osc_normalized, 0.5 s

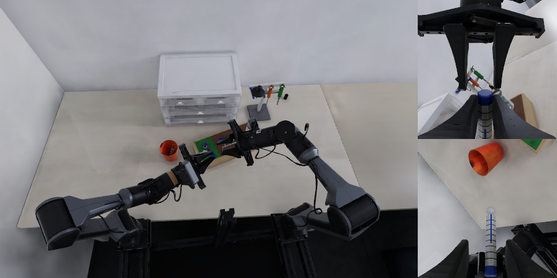R 214 -44 281, 14 78 -61, -63 -40 -66, 32. L 184 2 274, 53 -85 -3, -65 -38 -65, 13. Camera -159 30 990, 50 -3 -87, -5 -100 1

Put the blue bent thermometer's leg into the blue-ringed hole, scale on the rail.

[-0.001, 0.005, -0.002, 0.003, 0.001, 0.007, 0.34, 0.000, -0.005, -0.007, -0.003, 0.001, -0.013, 0.87]
